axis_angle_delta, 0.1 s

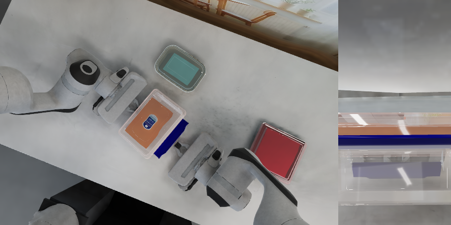R 419 -53 27, 28 92 -28, 96 -29 1, 0. L 478 131 28, -28 -92 -26, 95 -30 2, 0. Camera 438 -14 973, 8 4 -100, 40 -92 0

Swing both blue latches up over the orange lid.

right position: 0.0 0.0 0.0; rotation: -0.99 0.01 0.15 0.1
left position: -0.1 0.1 0.1; rotation: 0.80 0.60 0.07 0.7
